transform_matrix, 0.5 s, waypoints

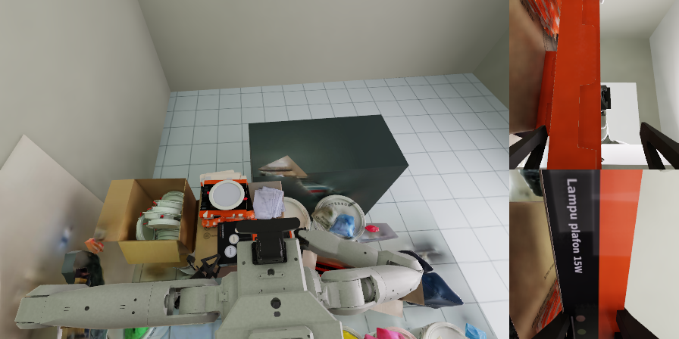R 266 32 114, -2 100 -2, 1 2 100, 30. L 191 200 119, 66 -76 0, 1 0 100, 83. Camera -102 45 1220, 57 -2 -82, -6 -100 -2
right matrix: -1.000 0.009 -0.017 0.266 -0.017 0.022 1.000 0.032 0.009 1.000 -0.022 0.114; gripper: 0.030
left matrix: 0.755 0.006 0.656 0.191 0.656 0.004 -0.755 0.200 -0.007 1.000 -0.001 0.119; gripper: 0.083

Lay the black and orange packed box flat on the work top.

right matrix: -1.000 0.010 -0.015 0.269 -0.015 0.001 1.000 0.051 0.010 1.000 -0.001 0.120; gripper: 0.020
left matrix: 0.755 0.011 0.655 0.191 0.655 0.001 -0.755 0.200 -0.009 1.000 -0.007 0.119; gripper: 0.084
